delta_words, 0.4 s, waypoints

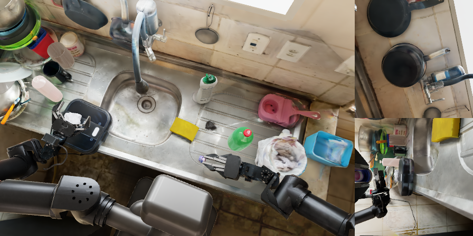R 106 1001 109, -90 34 27, -29 0 -96, 17. L -391 999 321, 48 -10 87, 85 28 -44, 106. Camera 1201, -1 96 26, 100 1 0

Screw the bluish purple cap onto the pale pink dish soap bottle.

R right 0 tipaway 0 close 17 L left 148 down 39 away 42 tipnear 19 ccw 18 tipright 7 open 1
